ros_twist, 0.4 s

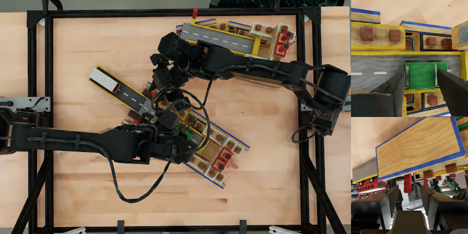R 79 61 104, -45 68 -58, -88 -44 16, 35. L -33 -9 115, 13 -50 -86, -51 -78 37, 33. Camera -3 -2 851, 2 0 -100, -1 -100 0

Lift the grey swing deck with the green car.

right_twist: {linear: {x: 0.000, y: 0.000, z: -0.003}, angular: {x: -0.01, y: 0.02, z: -0.03}}
right_gripper: {position: 0.000}
left_twist: {linear: {x: 0.000, y: 0.000, z: 0.000}, angular: {x: 0.00, y: 0.00, z: 0.00}}
left_gripper: {position: 0.000}
